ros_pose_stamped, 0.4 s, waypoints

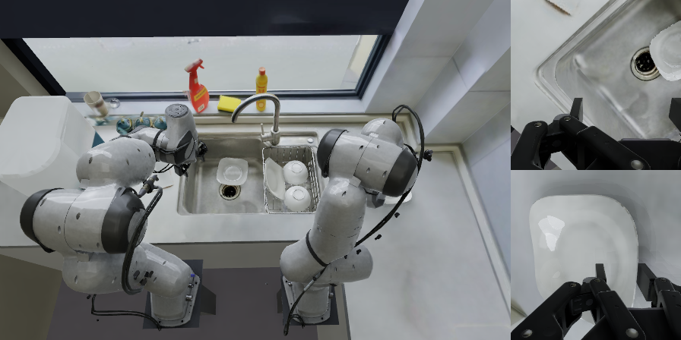R 362 -581 255, 3 -57 -82, -6 82 -57, 40. L 405 184 375, -4 2 -100, 76 -64 -5, 89. Camera -147 -45 1421, 46 -1 -89, -2 -100 1
right_pose: {position: {x: 0.3623, y: -0.5806, z: 0.2548}, orientation: {x: -0.032, y: 0.953, z: -0.301, w: 0.004}}
right_gripper: {position: 0.0396}
left_pose: {position: {x: 0.4051, y: 0.1837, z: 0.3750}, orientation: {x: -0.907, y: -0.421, z: 0.014, w: 0.019}}
left_gripper: {position: 0.0888}

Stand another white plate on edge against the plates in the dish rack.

right_pose: {position: {x: 0.3641, y: -0.5810, z: 0.2468}, orientation: {x: -0.034, y: 0.955, z: -0.295, w: 0.009}}
right_gripper: {position: 0.0402}
left_pose: {position: {x: 0.4099, y: 0.2422, z: 0.3834}, orientation: {x: -0.863, y: -0.506, z: 0.005, w: 0.010}}
left_gripper: {position: 0.0885}
